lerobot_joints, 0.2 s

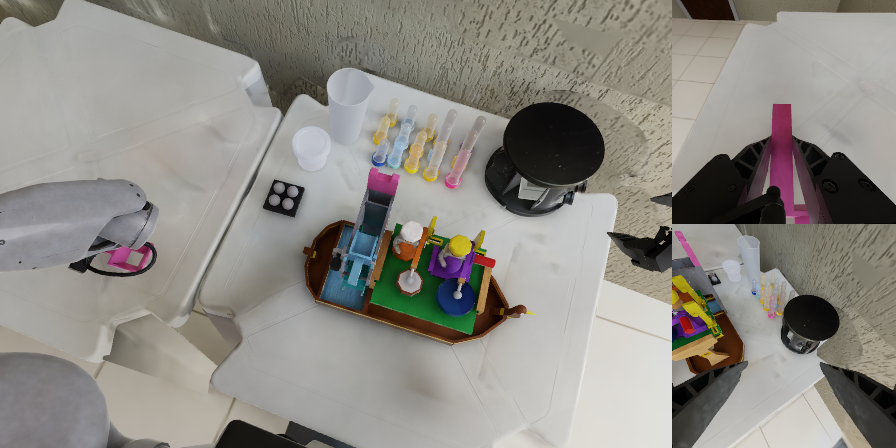R joints 40 -29 -69 -89 72 7 32, 498 -303 288, 45 42 -79, 81 -56 16, 82. L joints 31 -11 18 -96 -154 -44 59, 234 552 81, -9 60 -79, 99 10 -3, 22. Camera 100 12 897, 37 13 -92, 34 -94 0
{"right_j1.pos": 40.0, "right_j2.pos": -28.5, "right_j3.pos": -68.9, "right_j4.pos": -88.6, "right_j5.pos": 72.2, "right_j6.pos": 7.1, "right_j7.pos": 32.2, "right_grip.pos": 99, "left_j1.pos": 31.1, "left_j2.pos": -10.7, "left_j3.pos": 18.2, "left_j4.pos": -95.6, "left_j5.pos": -154.4, "left_j6.pos": -44.2, "left_j7.pos": 59.2, "left_grip.pos": 26}

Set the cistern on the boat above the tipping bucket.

{"right_j1.pos": 40.0, "right_j2.pos": -28.5, "right_j3.pos": -68.9, "right_j4.pos": -88.6, "right_j5.pos": 72.2, "right_j6.pos": 7.1, "right_j7.pos": 32.2, "right_grip.pos": 100, "left_j1.pos": 25.6, "left_j2.pos": -6.7, "left_j3.pos": 16.1, "left_j4.pos": -102.2, "left_j5.pos": -149.3, "left_j6.pos": -36.0, "left_j7.pos": 64.0, "left_grip.pos": 0}
